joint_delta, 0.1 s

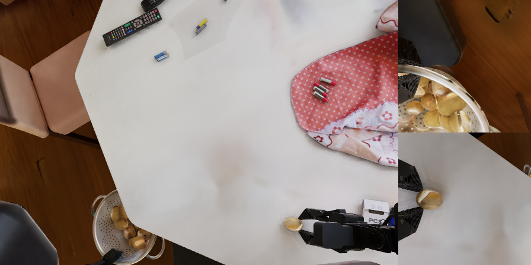R joints -8 -73 88 -91 -10 -20 2, 61 -255 20, 9 62 -78, 99 -14 0, 25. L joints 51 27 2 -79 98 19 -3, 2 324 -78, 38 -23 -90, 85 -29 43, 12. Camera 130 -228 915, 23 24 -94, -9 -96 -26

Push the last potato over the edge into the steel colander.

R495519497473501533495499 L500500500500500500500488
